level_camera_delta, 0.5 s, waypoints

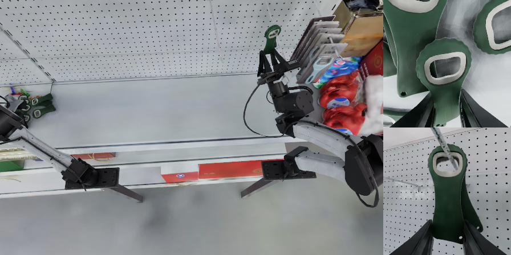R 238 575 501, -33 -46 82, 93 -2 36, 35. L -762 918 397, 1 100 -1, 100 -1 -7, 30. Camera 928, -1 92 39, 100 1 0

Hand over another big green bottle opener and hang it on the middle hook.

R499498508504500502465 L500500500500500500470
